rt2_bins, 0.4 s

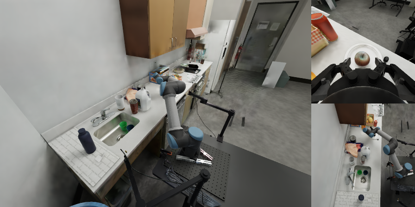R 515 -606 226, -54 -39 -74, -59 81 0, 82. Camera -75 686 984, 44 -70 -57, -85 -53 0

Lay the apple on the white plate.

0 136 134 138 128 128 128 9
